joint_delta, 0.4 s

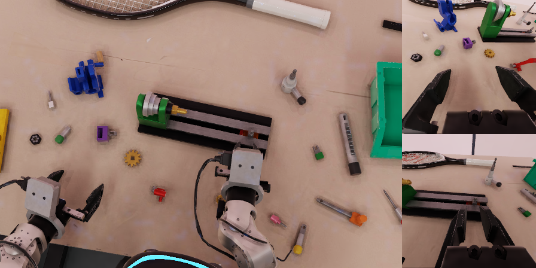R joints -14 -8 27 -23 26 44 -41, 322 -51 51, 91 5 -41, 8 -100 4, 23. L joints 32 24 27 -35 -34 32 -26, 197 232 44, 86 -22 -46, -15 -97 17, 82. Camera 81 -19 936, 27 6 -96, 22 -98 0

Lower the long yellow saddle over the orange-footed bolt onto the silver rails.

R612357553492436225680501 L466413521438486584691500
